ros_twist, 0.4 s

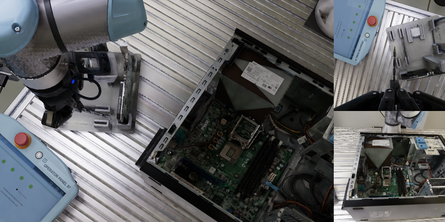R 592 -371 234, -2 5 -100, -97 -22 1, 3. Camera 710 -107 951, -26 -16 -95, -51 86 0

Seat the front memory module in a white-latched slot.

twist: {linear: {x: -0.003, y: 0.143, z: 0.018}, angular: {x: -0.02, y: -0.02, z: -0.64}}
gripper: {position: 0.000}
